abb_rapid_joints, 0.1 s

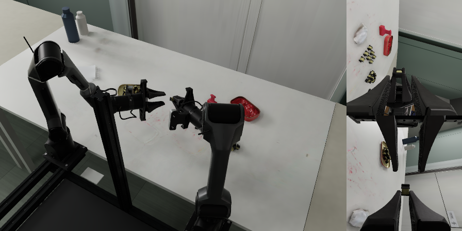R joints 27 103 -36 -43 -58 -59, 320 -3 153, 47 86 -18, 27 5 96, 12. L joints -44 92 -19 -1 -60 -106, 290 47 163, 75 -64 -17, 26 6 96, 33. Camera -400 -388 925, 60 33 -72, 49 -87 0
T_ROB_R: MoveAbsJ [26.5,103.3,-36.4,-42.9,-57.6,-58.8], vmax, fine, tool0;
T_ROB_R: g_MoveTo 12.3;
T_ROB_L: MoveAbsJ [-44.1,91.9,-18.8,-1.5,-59.6,-105.8], vmax, fine, tool0;
T_ROB_L: g_MoveTo 33.4;

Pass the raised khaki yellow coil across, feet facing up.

T_ROB_R: MoveAbsJ [26.4,103.2,-36.7,-43.0,-57.9,-58.7], vmax, fine, tool0;
T_ROB_R: g_MoveTo 5.8;
T_ROB_L: MoveAbsJ [-44.0,93.0,-19.4,-0.3,-59.9,-106.5], vmax, fine, tool0;
T_ROB_L: g_MoveTo 34.0;
